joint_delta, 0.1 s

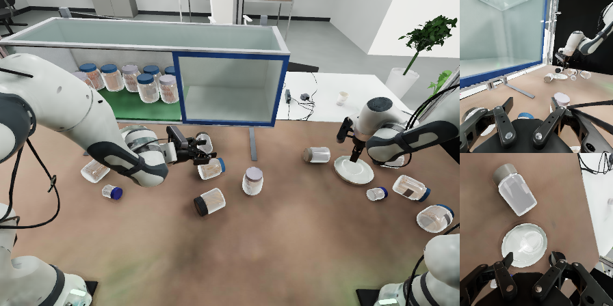R joints -17 13 16 -132 -50 154 -16, 581 -563 130, 28 -30 -91, 78 -48 40, 88. L joints -64 14 30 -138 -148 129 155, 497 103 209, 50 -83 -25, -85 -53 5, 88. Camera -144 34 822, 71 -1 -71, 2 -100 3

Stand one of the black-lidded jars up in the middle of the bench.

R471562511580566454361500 L468560508526520468486501
